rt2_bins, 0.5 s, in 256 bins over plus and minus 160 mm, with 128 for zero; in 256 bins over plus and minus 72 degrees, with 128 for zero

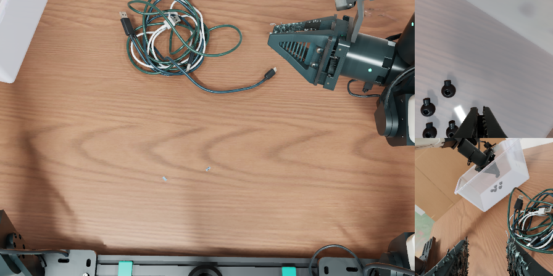R 303 -89 175, 32 95 -4, 76 -28 -58, 29. L 477 410 77, 28 8 -96, 32 -95 2, 6. Camera -8 -9 685, 32 2 -95, 3 -100 -1

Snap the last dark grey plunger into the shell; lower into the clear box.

0 128 128 128 128 128 128 173 129 129 108 127 131 128 255
